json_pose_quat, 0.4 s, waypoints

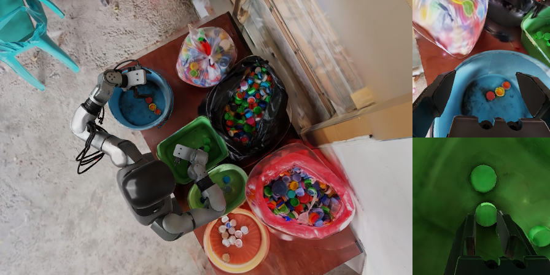R 177 37 19, -15 16 -98, 77 64 -2, 24. L 169 344 184, 65 -31 -69, -42 -91 1, 81. Camera 214 -11 1454, 4 6 -100, 88 -48 0
{"right": {"position": [0.177, 0.037, 0.019], "rotation": [0.104, -0.425, -0.899, -0.040], "gripper": 0.024}, "left": {"position": [0.169, 0.344, 0.184], "rotation": [0.088, 0.898, -0.199, 0.381], "gripper": 0.081}}

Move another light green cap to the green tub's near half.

{"right": {"position": [0.174, 0.037, 0.039], "rotation": [0.110, -0.422, -0.899, -0.039], "gripper": 0.000}, "left": {"rotation": [0.088, 0.898, -0.199, 0.382], "gripper": 0.082}}
